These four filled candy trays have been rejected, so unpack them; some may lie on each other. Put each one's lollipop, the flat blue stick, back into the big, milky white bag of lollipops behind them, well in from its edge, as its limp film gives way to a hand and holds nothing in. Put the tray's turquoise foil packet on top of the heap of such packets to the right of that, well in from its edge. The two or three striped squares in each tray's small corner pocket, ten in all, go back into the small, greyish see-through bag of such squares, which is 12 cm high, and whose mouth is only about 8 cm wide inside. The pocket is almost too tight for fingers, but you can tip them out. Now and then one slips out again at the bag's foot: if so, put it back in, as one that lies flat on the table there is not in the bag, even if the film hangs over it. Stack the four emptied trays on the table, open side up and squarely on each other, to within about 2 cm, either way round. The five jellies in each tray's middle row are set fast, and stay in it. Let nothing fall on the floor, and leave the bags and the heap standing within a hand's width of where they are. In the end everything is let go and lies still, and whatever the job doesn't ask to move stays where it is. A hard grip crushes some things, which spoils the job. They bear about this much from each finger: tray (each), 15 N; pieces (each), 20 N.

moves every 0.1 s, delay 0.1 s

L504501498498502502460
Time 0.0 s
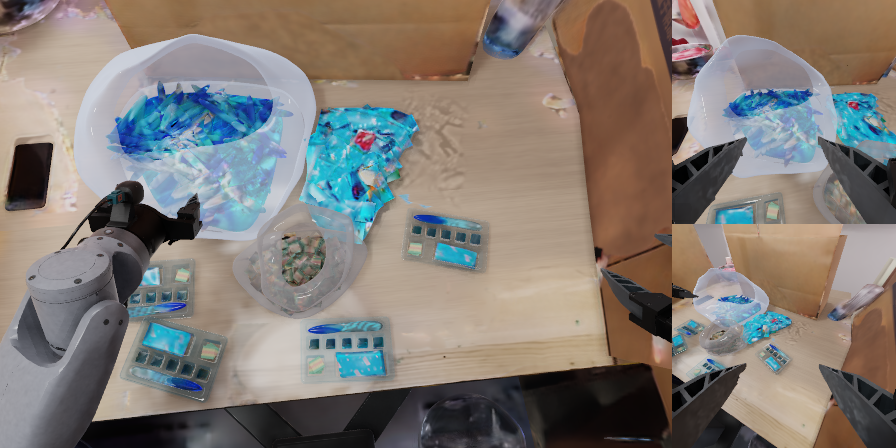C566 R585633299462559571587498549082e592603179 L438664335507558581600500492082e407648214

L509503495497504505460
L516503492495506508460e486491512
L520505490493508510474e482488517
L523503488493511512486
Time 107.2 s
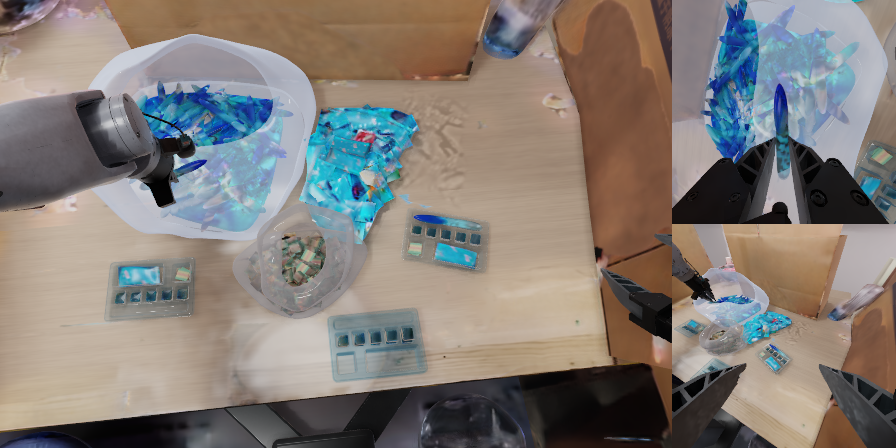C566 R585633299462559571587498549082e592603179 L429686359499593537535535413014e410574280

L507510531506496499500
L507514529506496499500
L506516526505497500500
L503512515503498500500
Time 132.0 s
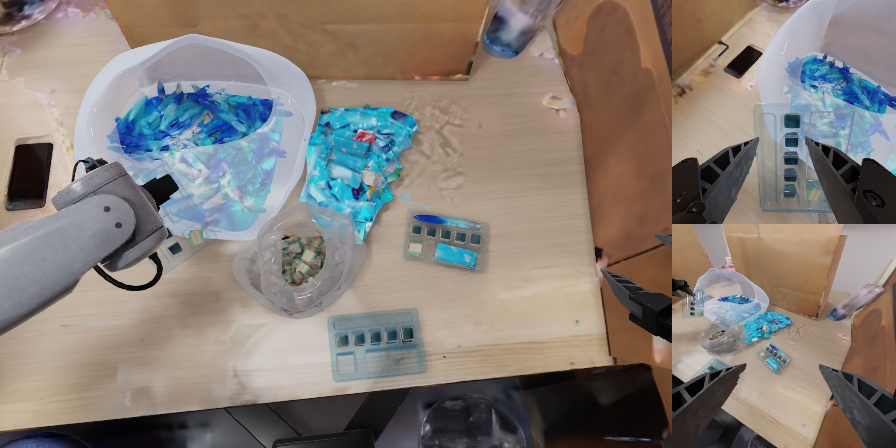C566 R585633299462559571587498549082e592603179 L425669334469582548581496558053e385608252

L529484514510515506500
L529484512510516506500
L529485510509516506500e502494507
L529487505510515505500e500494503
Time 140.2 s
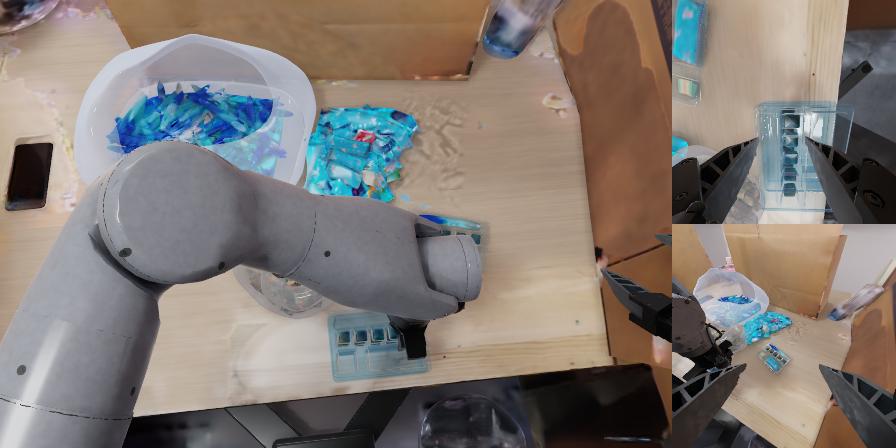C566 R585633299462559571587498549082e592603179 L525698293498600500509500400053e467585288

L498500502
hold
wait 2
L499502501499500501500
L500505501
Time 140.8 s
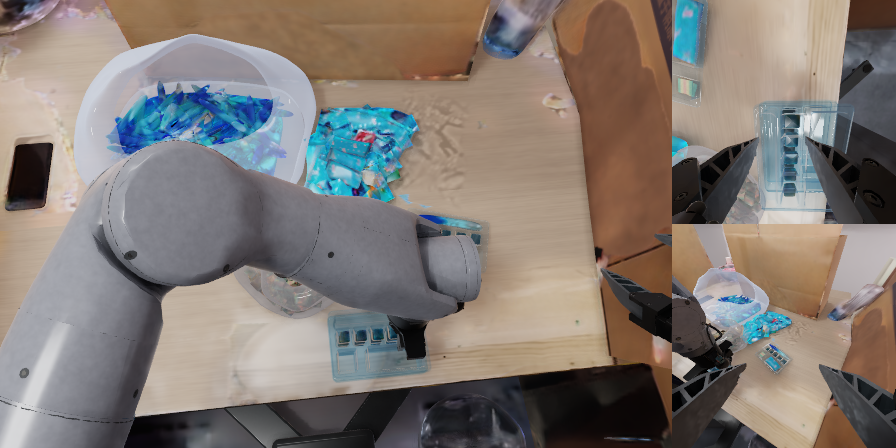C566 R585633299462559571587498549082e592603179 L525698293497600500508500400053e468584288

L500507500
L500507498
L500505499
L500504500
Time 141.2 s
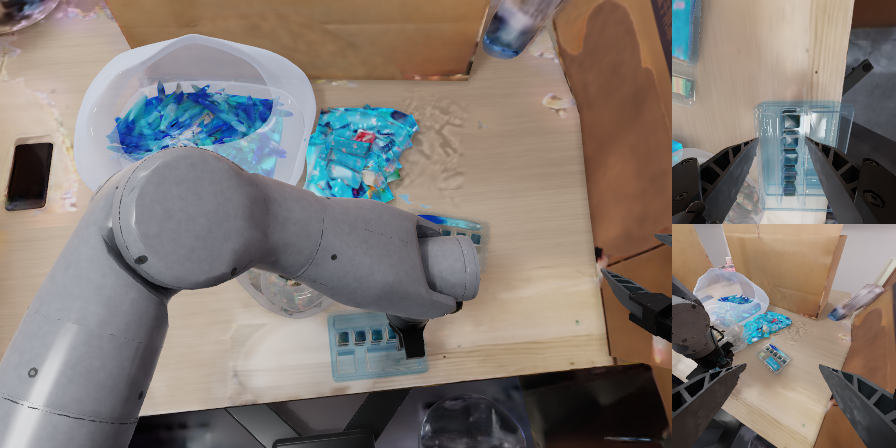C566 R585633299462559571587498549082e592603179 L525700293496600499509499400053e469585288

L500503500e506498498
L500503500e506498498
L500500500
hold
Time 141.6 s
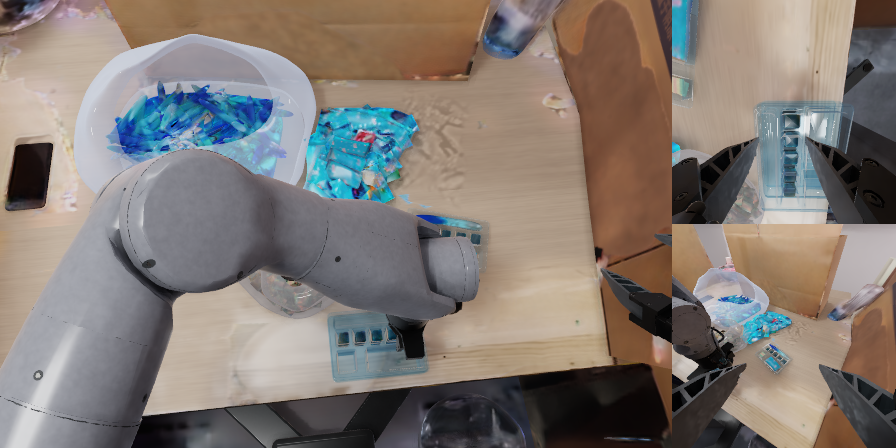C566 R585633299462559571587498549082e592603179 L525701293496600499509499400054e470585287

hold
hold
L500500500500500500517
L500500500500500500517
L500500499500500500510
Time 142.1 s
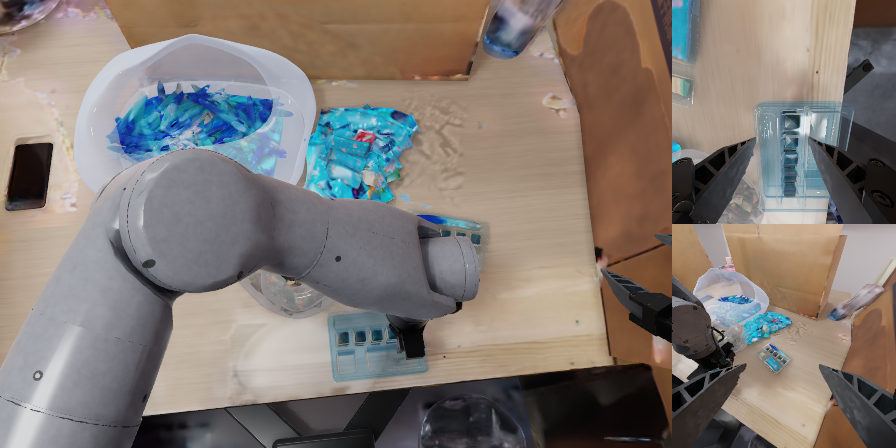C566 R585633299462559571587498549082e592603179 L525701293496600499509499400064e470584287

hold
hold
hold
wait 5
R499501502498502501460 L500494500
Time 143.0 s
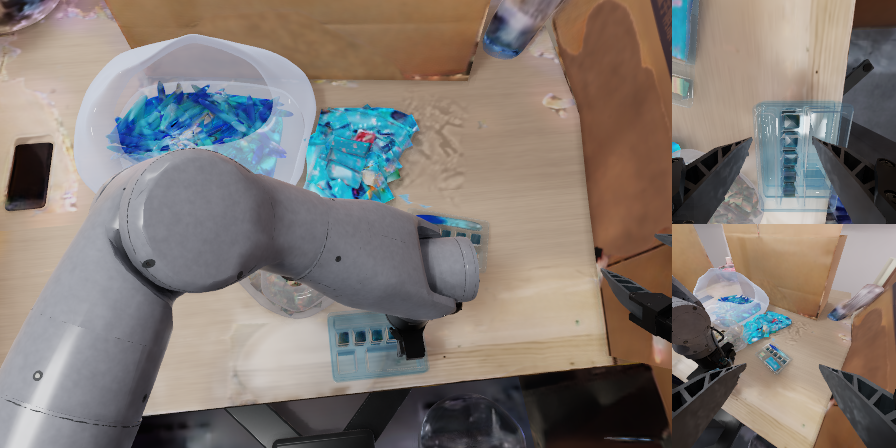C566 R585633299462559571587498549082e592603179 L525701293496600499509499400069e470584287

R498501505496504503460 L500488500
R497500504497503502460 L500490501
R497500504497503502474 L497490501
R496500506496504503487 L495488500
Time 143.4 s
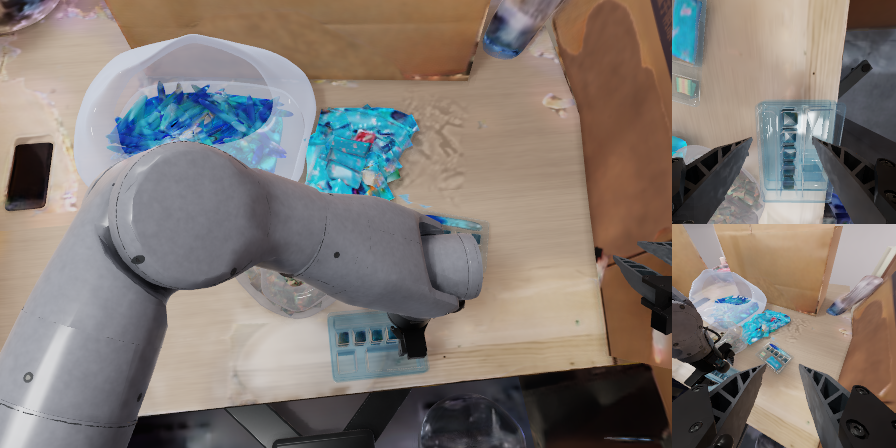C566 R585633300463561570590503544031e593603180 L525697293496600499509499400069e469582287

R496500507496504503500 L494486501
R496500506496504503500 L494487500
R496501506496504503500 L492490500
R495502506497504502500e506489504 L489491499e494484498
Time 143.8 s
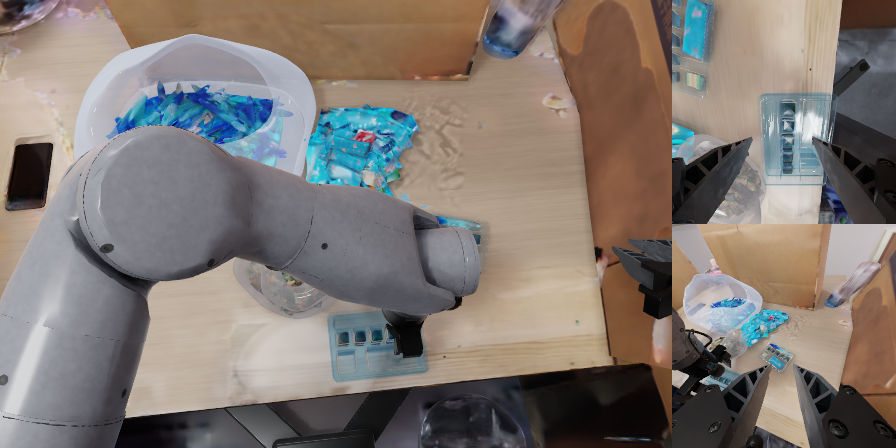C566 R584634302465564568592510537023e595604182 L522692292496600499509499400069e466577288

R495502506497504502500e507484503 L488491499500499499500e493482498
R496505503495504502500 L486492500
R496503503495504502500 L487493500
R496502504497503502500e506487505 L488493499
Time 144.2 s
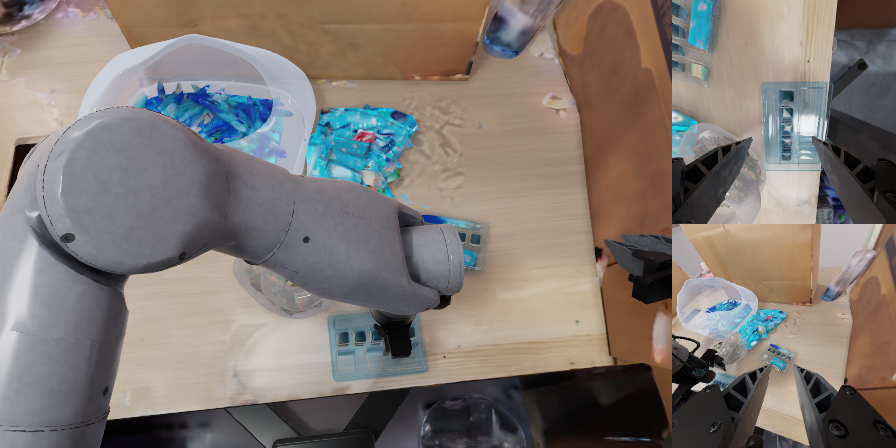C566 R583635305468567567594516529023e597601184 L518689292497600499509499400069e463572287

R496501505498503502500e507481504 L488492499500500499500
R497506502495504501500 L488492499
R496505503496503501500 L488492499e493483496
R496502504497502502500e506484506 L490492499501500499500e496483495
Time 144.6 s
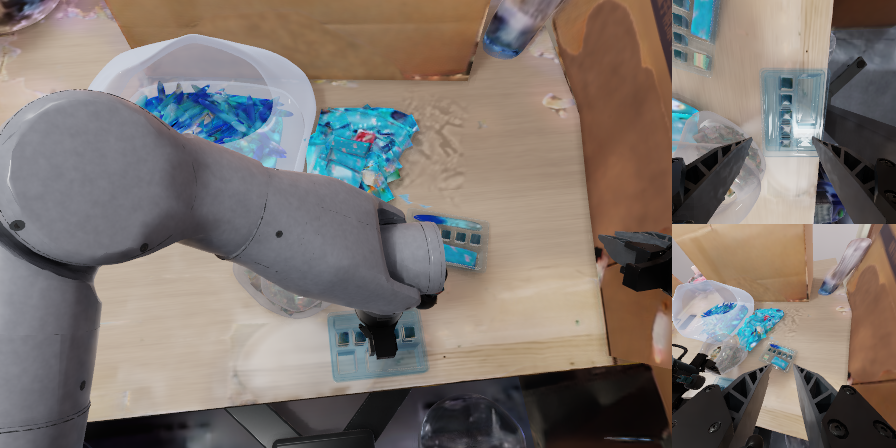C566 R582636306470569566595520523023e599597186 L513686291498600499509499400069e458568287

R496502504497503502500e506478505 L487493500
R498506502496504500500 L486493500
R496505502496503501500 L486493500500499499500
R496503503497503502500e505484507 L487493500
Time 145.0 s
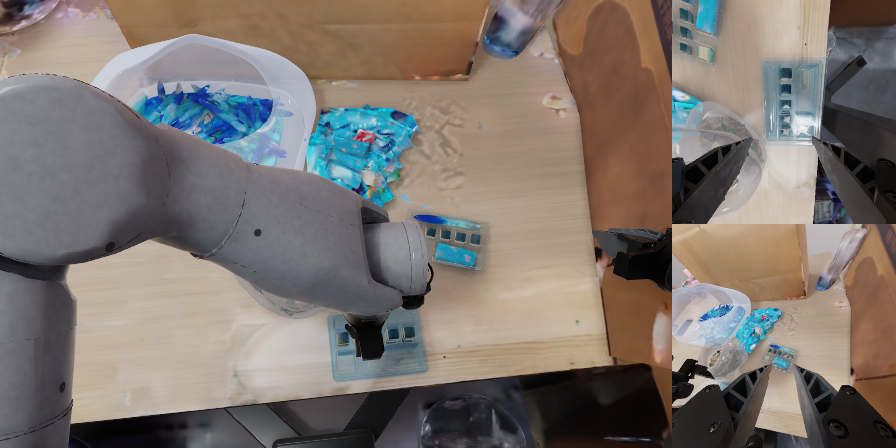C566 R581637308472571565596523517023e601592188 L508683290499600500509500400069e456562286

R497502504498503501500e505479507 L487494500e495487495
R498506501496503501500 L488495500e496486494
R496505502496503502500 L485495501501500500500
R496504504496503501500 L485495500
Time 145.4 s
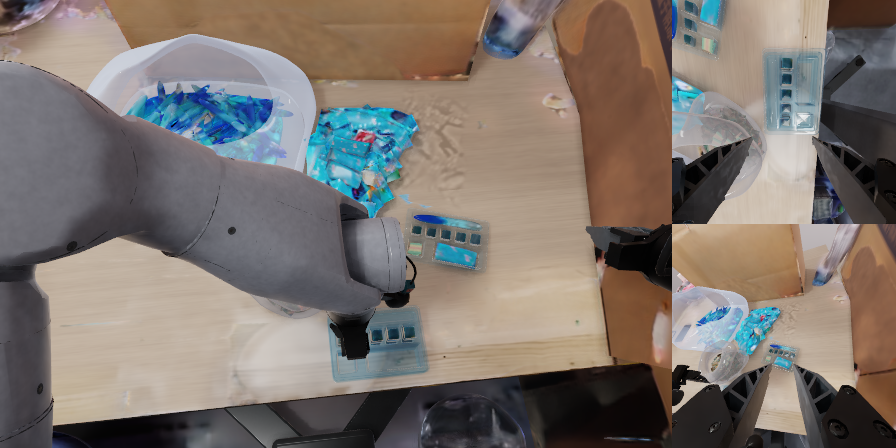C566 R580638309473572563596527510023e603587190 L503681290500600500510500400069e452558284

R496504504497503501500e505485510 L485495500500499499500
R496504503498503501500e504482509 L487495501
R497508501495503501500 L487496501e491491495
R495507503495504502500 L486497501500499499500e491491495
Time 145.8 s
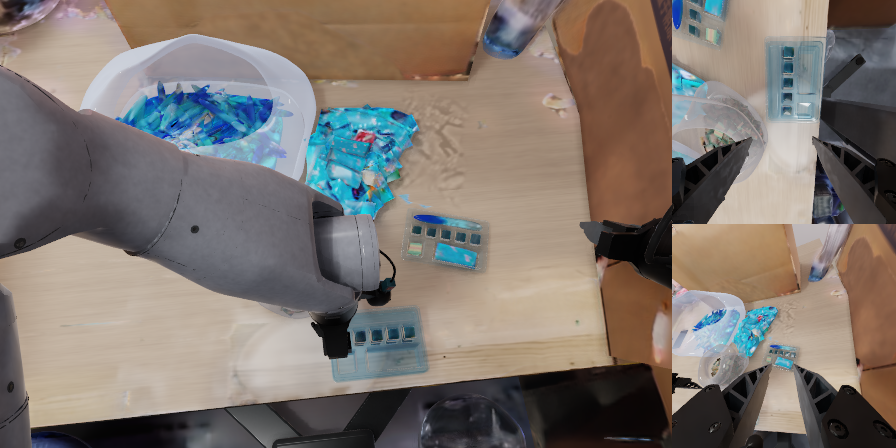C566 R579639311475574562596529504023e605583194 L498679290501600500510500401069e447555283

R495506505496505502500 L484497502
R495505505497505501500 L484497502500499499500
R495505504497503501500 L487497501
R494506504496504502500e505492513 L487498501
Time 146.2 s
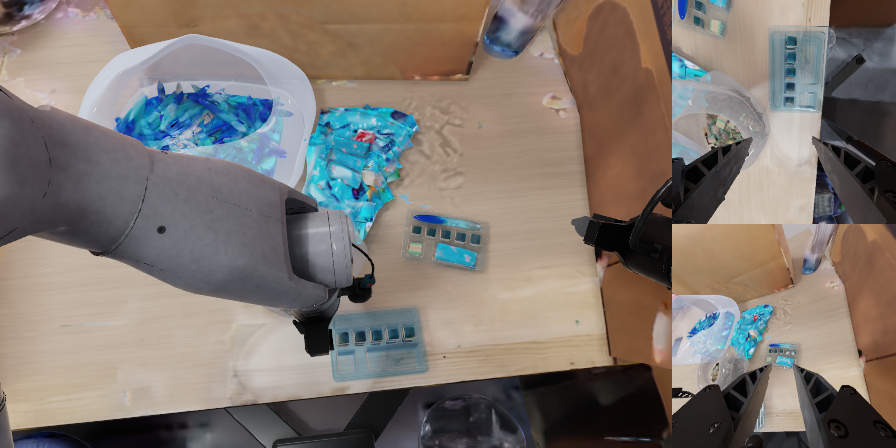C566 R578642313477577559595532495023e607582198 L492678291503600500511500401069e443553282

R495507506496505502500e505492515 L486499502500500499500
R495509505495505501500 L485499502500499498500
R495508505496505502500 L485499502
R494506505497504502500 L487499502
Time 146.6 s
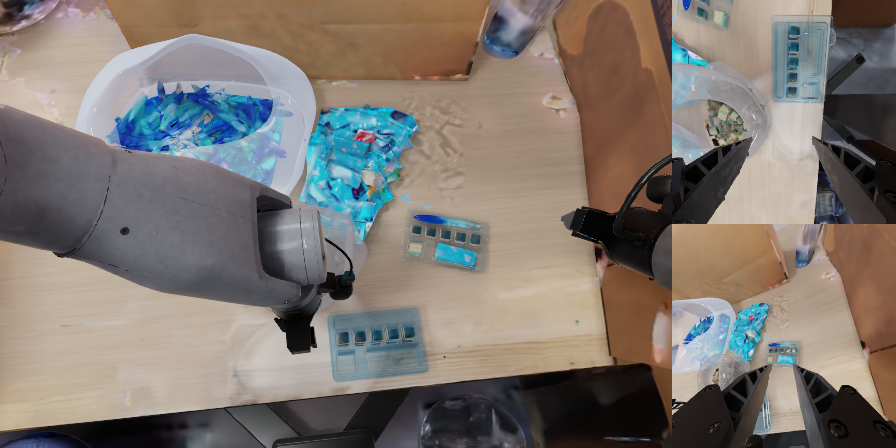C566 R576644315480580557593534485023e609580203 L487678292504600500511500401069e438551280

R495508505496505501500 L487499502500499499500e483501497
R494508505496506501500 L486499502e481501496
R493509505496506502500 L485500501500499499500
R493509505495505502500 L485500501
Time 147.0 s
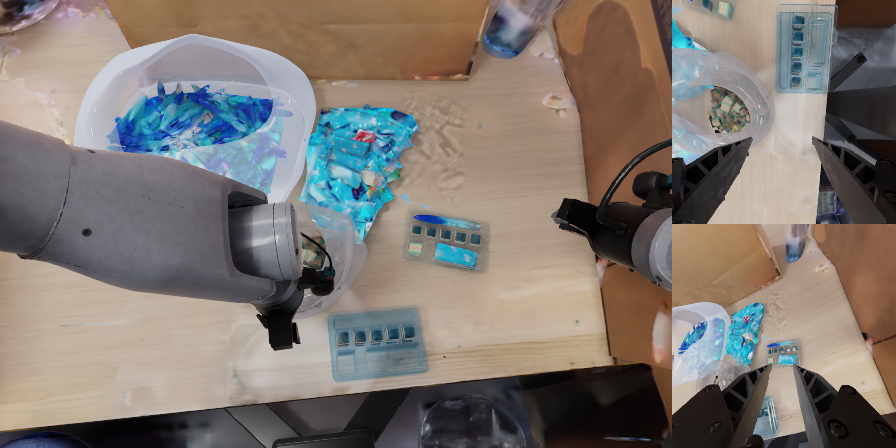C566 R574647317483582554590535475023e611581209 L481677293506600501512500401069e432551279

R494508505496505501500 L486499501500499499500
R494508506497505501500 L487499502
R493510505496505501500 L486500502500499498500
R493510506496506501500 L485500502
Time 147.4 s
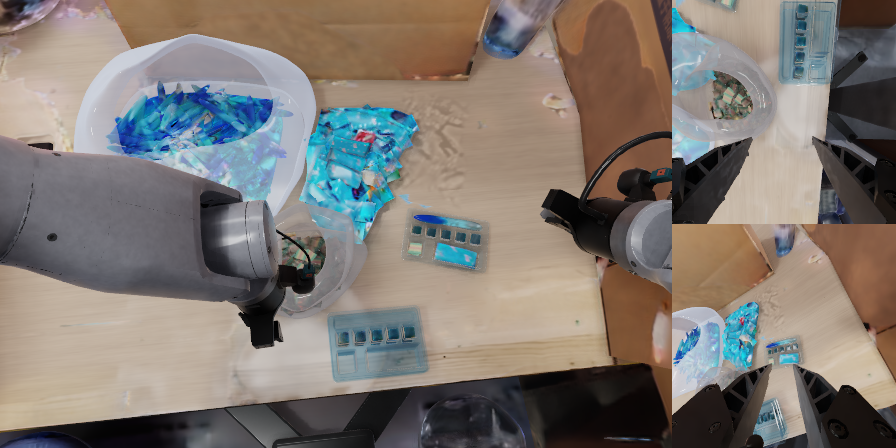C566 R573651319486585550587535465023e613582215 L476677294507600501512500401069e427550277

R492510506496506502500 L484500502
R493509505496505502500 L487499502
R493509505496505501500 L487499502500499499500e484502494
R493510505496505501500 L486499502e482503493
